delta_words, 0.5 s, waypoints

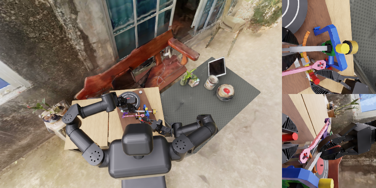R -13 1180 394, -87 17 47, 49 10 87, 21. L -76 1150 472, 51 86 -1, -2 -1 -100, 15. Camera 1300, -2 87 49, 100 2 0

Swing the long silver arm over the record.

R right 0 tipaway 0 close 1 L up 1 away 12 tipaway 1 cw 5 close 1
